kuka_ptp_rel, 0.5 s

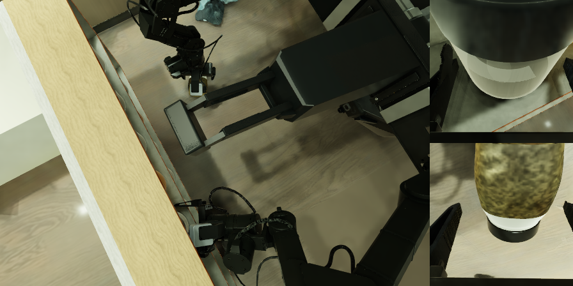R joints 7 98 -41 -40 -7 -59, 241 -296 69, 0 0 -100, 88 -48 0, 100. L joints -39 77 -48 -74 6 37, 498 155 353, 84 -37 -39, -40 -92 0, 101. Camera 382 118 1055, -8 -16 -98, -89 46 0

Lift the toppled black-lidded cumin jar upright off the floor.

R: PTP_REL {A1 -0.34, A2 3.66, A3 -2.80, A4 -0.93, A5 0.19, A6 -0.19}
R: GRIP(59.7)
L: PTP_REL {A1 5.59, A2 -6.07, A3 25.91, A4 -8.56, A5 -12.85, A6 4.09}
L: GRIP(101.0)
